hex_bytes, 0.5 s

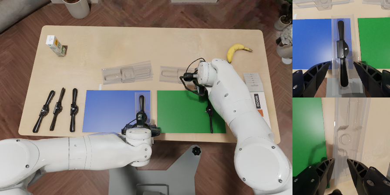R 227 805 330, 1 96 29, 5 -29 95, 31. L -33 806 112, 1 93 37, 100 0 -3, 63. Camera 854, -1 96 29, 100 1 0

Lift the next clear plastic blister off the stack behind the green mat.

8038077EB800800800A938287FD73C800800800316
